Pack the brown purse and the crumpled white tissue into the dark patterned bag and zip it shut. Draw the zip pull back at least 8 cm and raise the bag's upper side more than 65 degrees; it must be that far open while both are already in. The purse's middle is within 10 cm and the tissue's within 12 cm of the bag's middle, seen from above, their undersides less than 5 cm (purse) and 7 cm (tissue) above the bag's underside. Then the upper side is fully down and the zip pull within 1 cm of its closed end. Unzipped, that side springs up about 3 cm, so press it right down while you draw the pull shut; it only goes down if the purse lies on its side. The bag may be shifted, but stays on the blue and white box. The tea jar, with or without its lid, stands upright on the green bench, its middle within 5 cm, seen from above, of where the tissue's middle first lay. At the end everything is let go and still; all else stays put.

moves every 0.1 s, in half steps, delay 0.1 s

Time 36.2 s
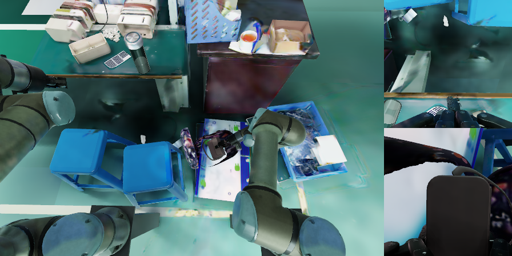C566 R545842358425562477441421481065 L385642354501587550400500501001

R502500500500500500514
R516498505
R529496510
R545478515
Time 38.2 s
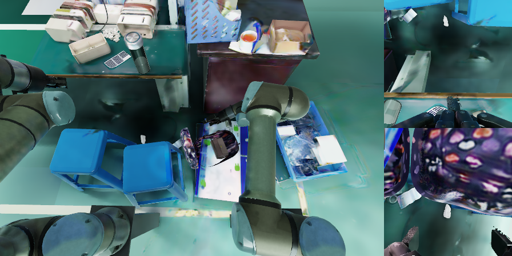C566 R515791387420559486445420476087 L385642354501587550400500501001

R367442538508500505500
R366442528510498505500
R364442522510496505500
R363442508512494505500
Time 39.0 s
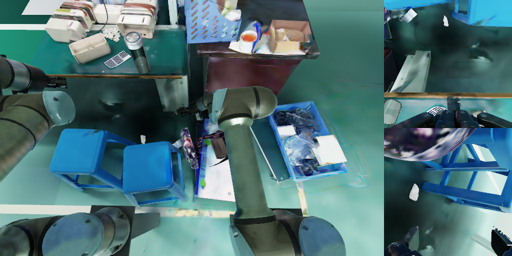C566 R466773390418556489451421464087 L385642354501587550400500501001

R392460470510494503500
R423470478508496503500
R443476486506496502500
R472486494
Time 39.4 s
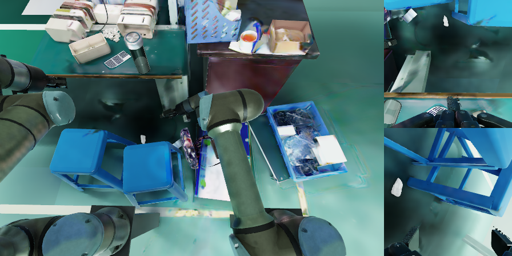C566 R451767386417555489454422458087 L385642354501587550400500501001

R486492497
R498494502
R498494502
R498494502
R498496500
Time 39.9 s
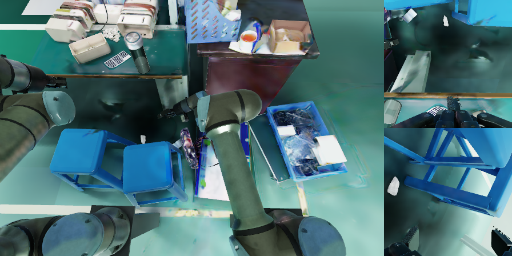C566 R449767385417555489454422458087 L385642354501587550400500501001

hold
hold
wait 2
L481488507501496508540
L463476513503494516540
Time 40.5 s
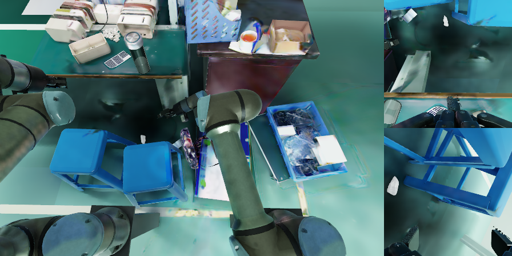C566 R449766385417555489454422458087 L384642354500587550400499501001

L434450523504486530540
L420434526505484536540
L405398531509478547540
L401376533510476551540
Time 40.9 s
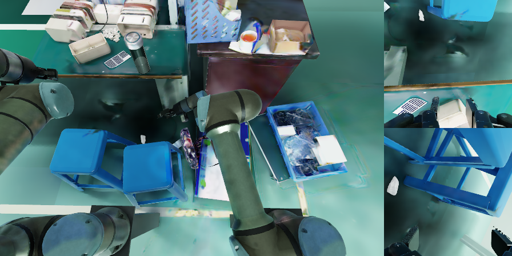C566 R449766385417555489454422458087 L370631358476582551403478491047

L410352529512474551540
L420346524512476549529
L441336518513478545517
L453332515515478543506
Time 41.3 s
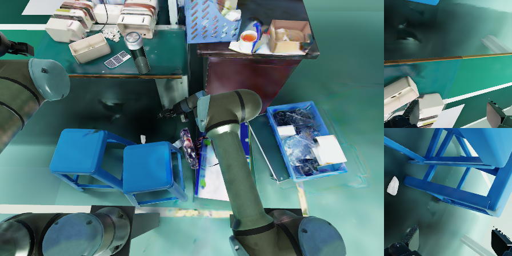C566 R449766385417555489454422458087 L355603363444565551418450474088

L469328506515480539500
L478326500517480537500
L492322493517482535500
L499324490518482533500
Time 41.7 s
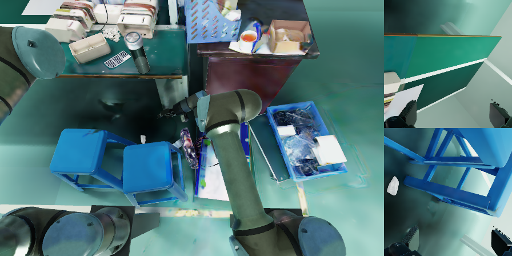C566 R449766385417555489454422458087 L351572364424544548436436458088

L509326483518484531500
L514328477520484528500
L520328469520486526500
L525330464520488524500
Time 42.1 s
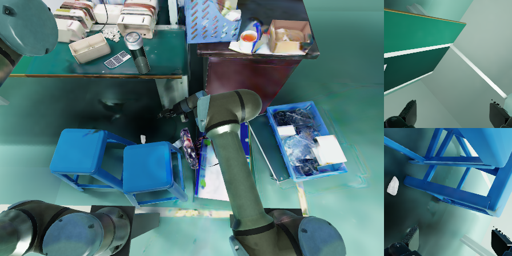C566 R449766385417555489454422458087 L353540360413524544453431445088

L529332456520488524500
L532336450522488522500
L532338442523488520500
L533340438523490518500
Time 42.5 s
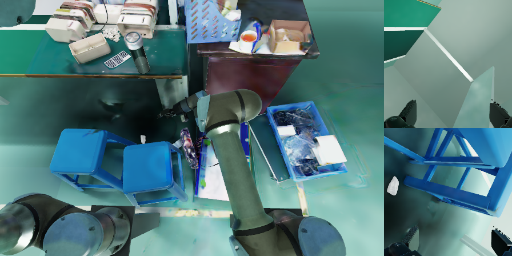C566 R449766385417555489454422458087 L358510352408505539467434432088

L533344430523492514500
L532346424523492514500
L530350416523494512500
L529352412525496510500
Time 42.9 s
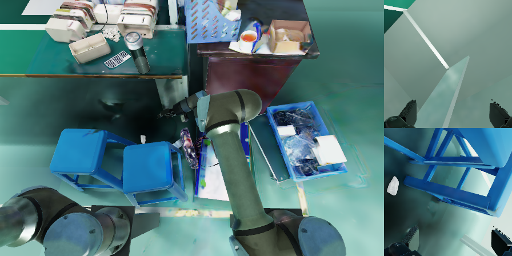C566 R449766385417555489454422458087 L364482338406492534477442422088

L523358405526500506500
L517360401526502504500
L504364394526502502500
L496368389526504502500
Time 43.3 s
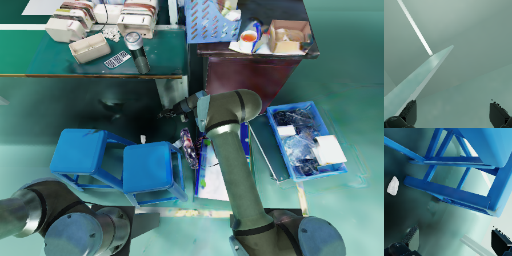C566 R449766385417555489454422458087 L368456321407483532478455414088

L476374386528506500500
L462378385528510498500
L434386393529512492500
L417392400529514490500
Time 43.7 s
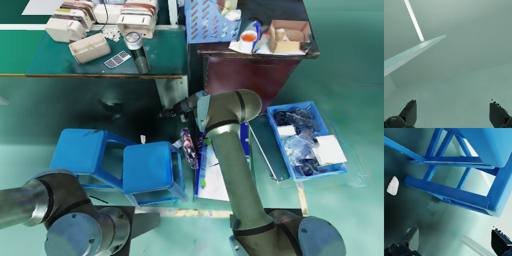C566 R449766385417555489454422458087 L362434300408479534473471408088

L393406432529516488500
L418410472526518496500
L440436492518512497500
L466478499508508495500
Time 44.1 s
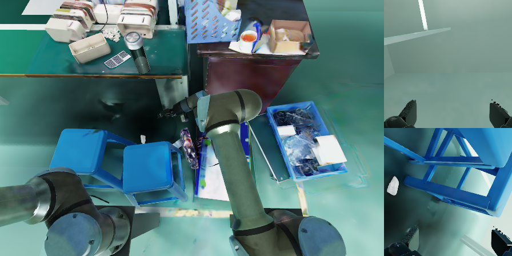C566 R449766385417555489454422458087 L347417292411476540463487408088

L465510489503502492500
L482502499503506488500
L499490508503506492500
L503490508502506496500
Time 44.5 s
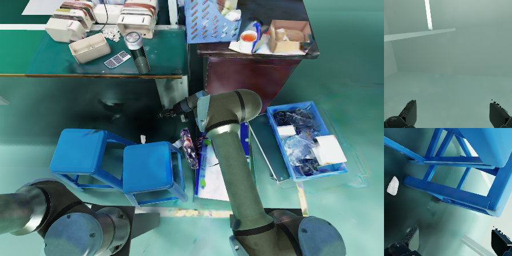C566 R449766385417555489454422458087 L343416291411481542459492409088

L502502504
hold
hold
hold
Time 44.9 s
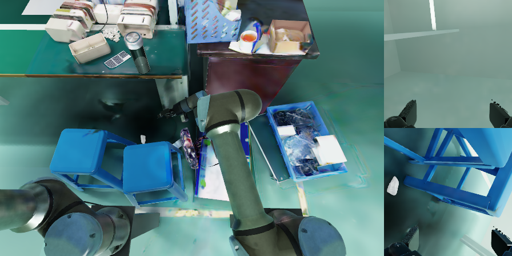C566 R449766385417555489454422458087 L343417291412480543458491410088

hold
hold
hold
hold
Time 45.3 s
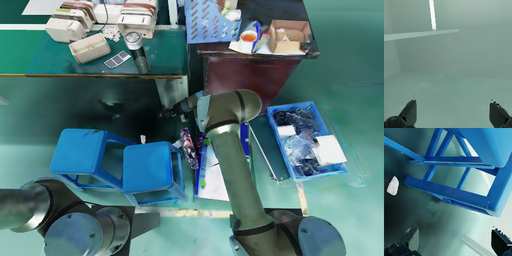C566 R449766385417555489454422458087 L343417291412480543458491410088

hold
hold
L498496496502500498500
L493486485508504499500
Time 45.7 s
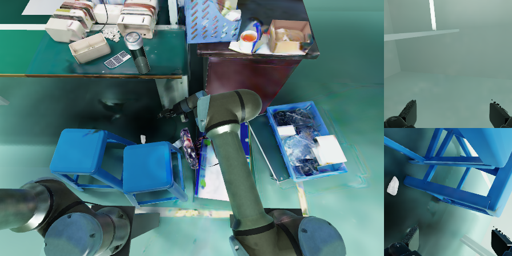C566 R449766385417555489454422458087 L343417291412481543458492410088

L480474468516510497500
L463468453526516496500
L436472443533520492500
L408484447537522487500
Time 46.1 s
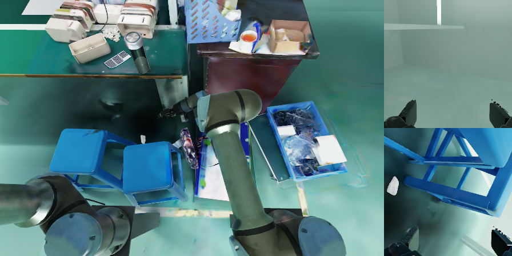C566 R449766385417555489454422458087 L337412284415477547451505413088

L373506458538522479500
L343538484536522471500
L320576523531522464500
L314612570525522460500
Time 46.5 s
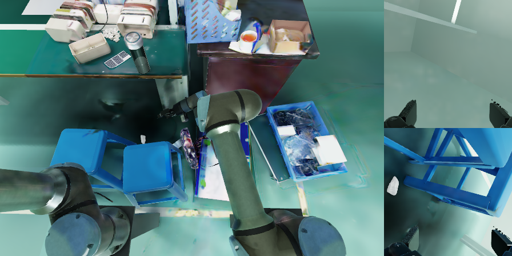C566 R449766385417555489454422458087 L311417280418479553442533425088

L315648613515520455500
L334676652508520452500
L364694680497518454500
L399700695493518457500
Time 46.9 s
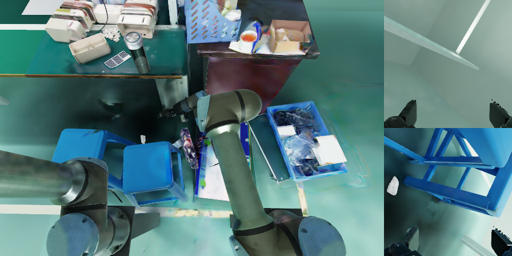C566 R449766385417555489454422458087 L280446305422498563446554435088

L436692690487516463500
L465668668486516469500
L486634629488512477500
L496586582491508485500
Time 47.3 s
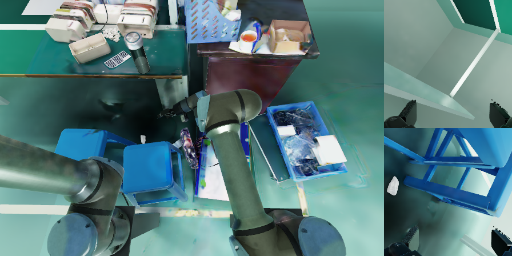C566 R449766385417555489454422458087 L272477336430519569452559435088

L499540536496502494500
L499510510
hold
hold
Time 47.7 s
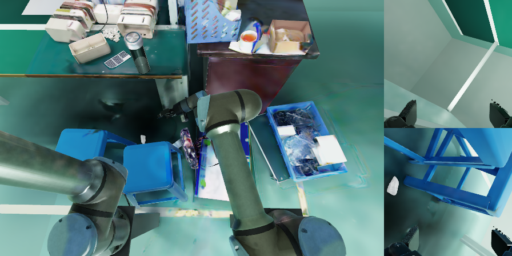C566 R449766385417555489454422458087 L272482341432522570453560435088

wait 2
L505516512498502498500
L508532527496502496500
L514560549493504491500
L519576562491504489500
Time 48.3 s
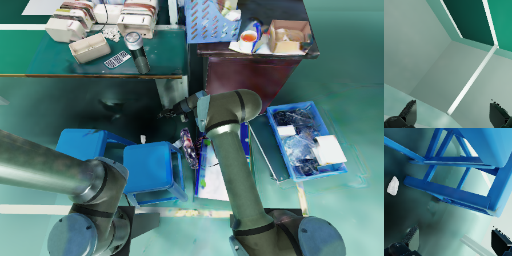C566 R449766385417555489454422458087 L273487345433525570454559434088

L528606576487506485500
L534622585485506483500
L542634587483506483500
L546634586483506483500
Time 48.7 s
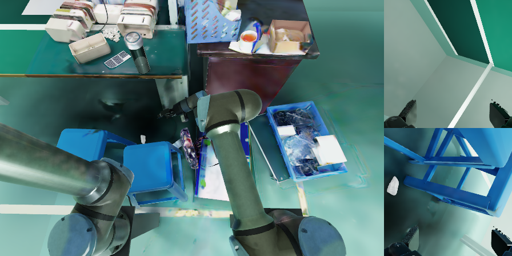C566 R449766385417555489454422458087 L279508360439538569457558431088

L550636578481508483500
L553636576481508485500
L557638568481508485500
L563638567481508485500
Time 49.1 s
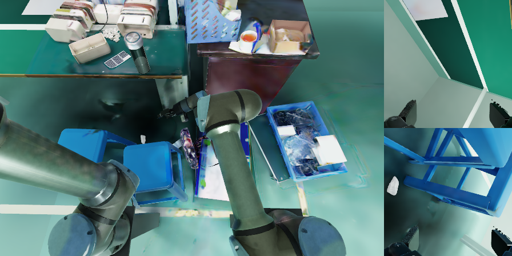C566 R449766385417555489454422458087 L288533374446552567459554426088

L568638559481510487500
L570638555479510486500
L575640548479510488500
L579636546479510486500
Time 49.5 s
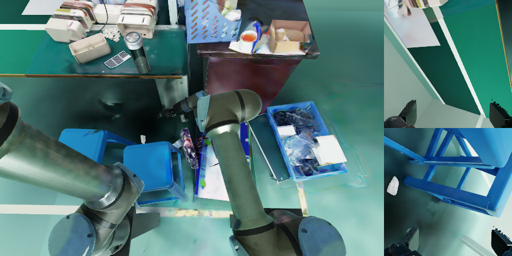C566 R449766385417555489454422458087 L301558384455564562459548422088

L583640538479512488500
L586634534479512488500
L588638527477512488500
L593634523479512488500
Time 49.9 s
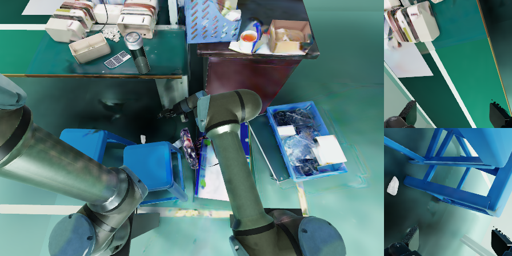C566 R449766385417555489454422458087 L317583390465575556457540419088

L595638515477512490500
L597638511477512490500
L596634503477512490500
L594636497477512488500
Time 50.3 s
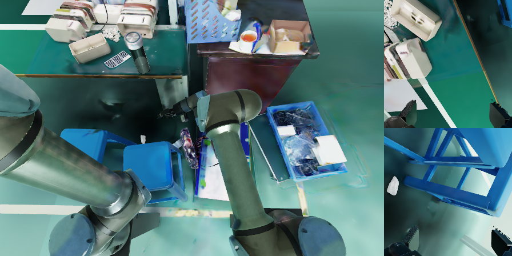C566 R449766385417555489454422458087 L334607392474585547453531418088

L595638489477512488500
L595636485477512488500
L596634477477512488500
L596632473477512490500
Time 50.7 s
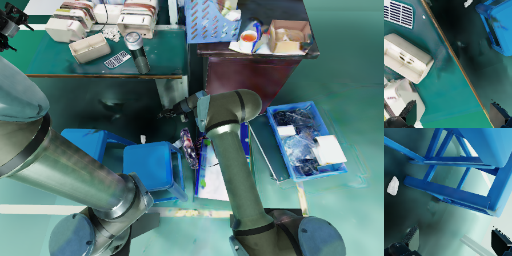C566 R449766385417555489454422458087 L352632390484592535448523417088

L597630465475512490500
L599630459475512490500
L598628451475514490500
L598626447475514490500
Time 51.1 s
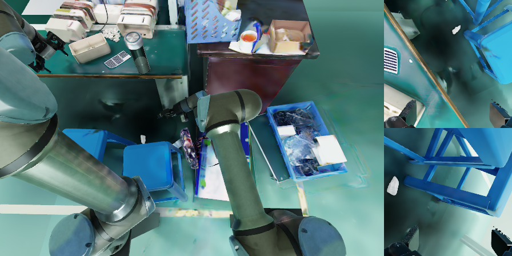C566 R449766385417555489454422458087 L370655383492597521443513419088

L592626445473518492500
L592626445471518492500
L571640457470530496500
L554652470470538496500
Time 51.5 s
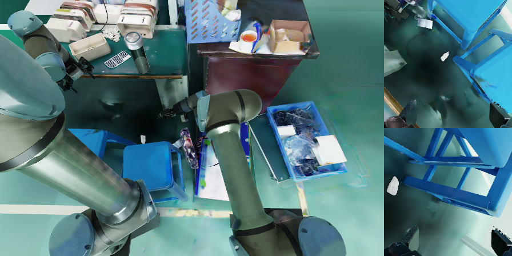C566 R449766385417555489454422458087 L386677373498600505434502425088

L531664482470550496500
L525662486473552492500
L512662497477556490500
L508664503481556489500
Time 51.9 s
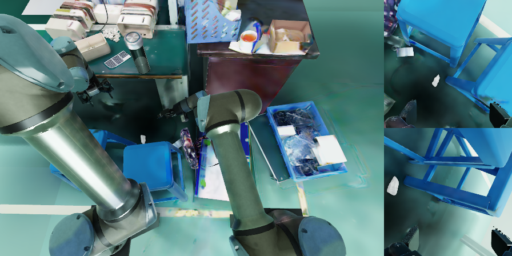C566 R449766385417555489454422458087 L391707371501599488413495451088

L499646510487552489500
L497628514491546489500
L493592516495534492500
L493574514496526494500
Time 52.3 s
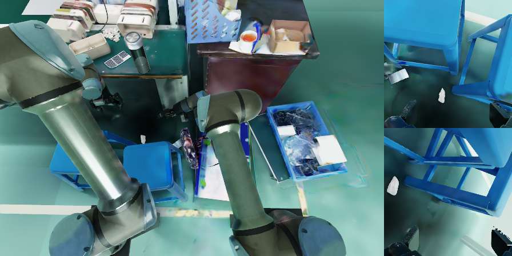C566 R449766385417555489454422458087 L390731373502598480402498479088

L495536508498512496500
L498518504
hold
hold
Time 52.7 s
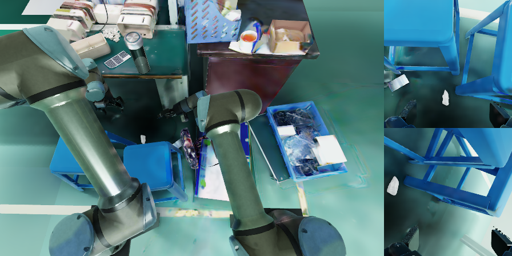C566 R449766385417555489454422458087 L390735374503598479401500484088

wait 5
L504476500
L508454501502500500500
L512410503506500500500
L516388503508500503500
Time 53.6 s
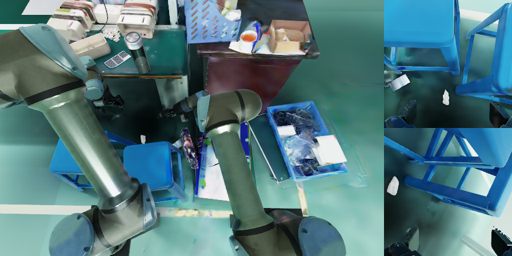C566 R449766385417555489454422458087 L391729374503598480401500484088

L520362505510500503500
L522356506510500503500
L522352506510500501500
L524350506508500501500
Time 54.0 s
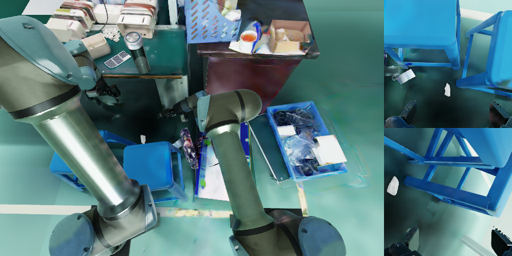C566 R449766385417555489454422458087 L394703375502599486401500484088

L526352506508502501500
L529350510508502501500
L531352512510502503500
L535352515508502503500
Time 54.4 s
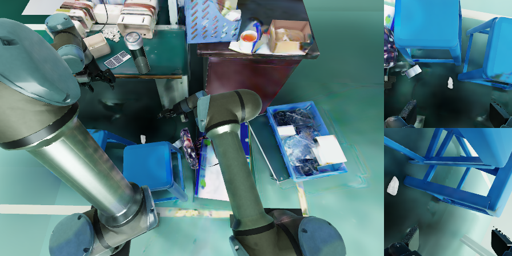C566 R449766385417555489454422458087 L399677376502600491401500485088

L537354515508502503500
L539354515508502501500
L545356519508502501500
L548358526508504501500
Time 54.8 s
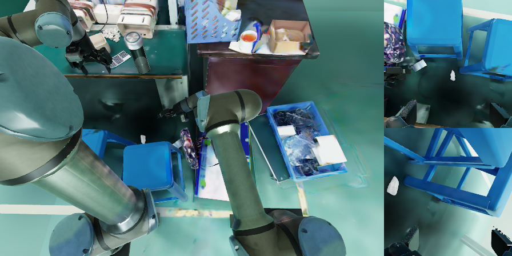C566 R449766385417555489454422458087 L406651379501600496401500486087

L561374547506504500500
L571390563506502500500
L586430591
L591460603504500500500
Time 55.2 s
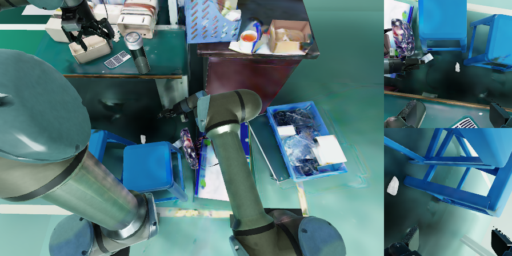C566 R449766385417555489454422458087 L418630390500600499401500487087

L592490615
L592502617
L577524600
L562538579
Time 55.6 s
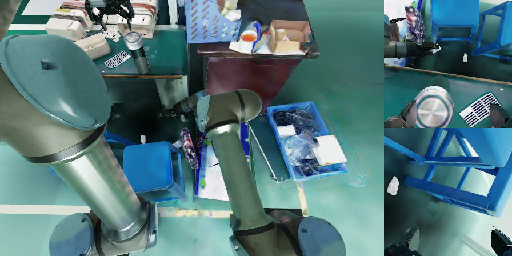C566 R449766385417555489454422458087 L434630411500600500401500487087

L531548538
L515546517
L502530500
L500512500
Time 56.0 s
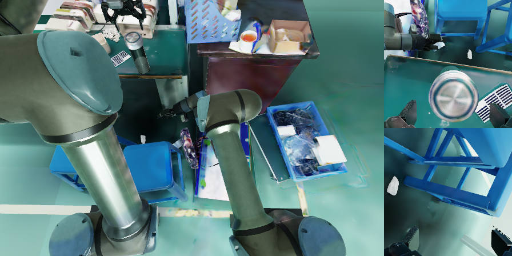C566 R449766385417555489454422458087 L438638416500600500401500487087

hold
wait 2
L500514498
L498528494
L496538494
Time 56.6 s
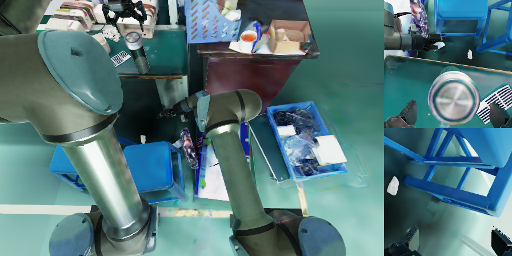C566 R449766385417555489454422458087 L438640415500600500401500487087

L496538494
L498536498
L498538498
L498534500
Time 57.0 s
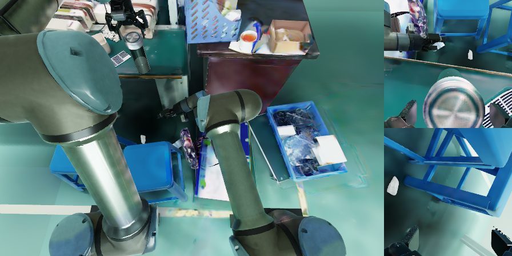C566 R449766385417555489454422458087 L437647415500600500401500487087

L498532500
L500520500500500500460
L500512500500500500460
L500504500500500500460
